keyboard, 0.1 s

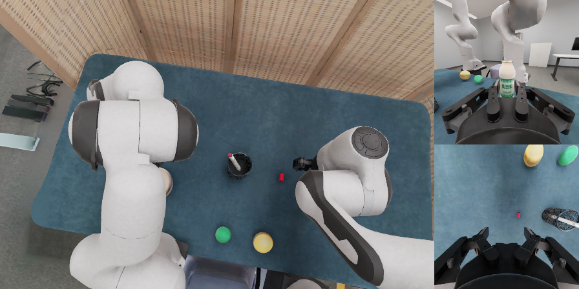R 293 846 146, 0 100 0, -98 0 19, 85. L -215 898 139, 24 11 -96, -97 1 -24, 35. Camera 1021, 0 96 26, 100 0 0

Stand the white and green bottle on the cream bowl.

L> f2 x35
